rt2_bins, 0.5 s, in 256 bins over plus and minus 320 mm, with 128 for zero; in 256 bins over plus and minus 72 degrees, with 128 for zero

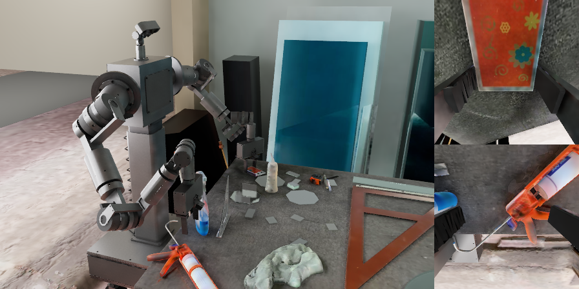R 418 -538 133, 2 1 -100, 2 -100 -1, 96. L 425 272 21, 0 0 -100, -51 -86 0, 59. Camera 933 -1679 896, -32 88 -34, 94 34 0

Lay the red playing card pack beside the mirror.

0 128 128 128 128 128 128 0 128 83 135 129 129 164 128
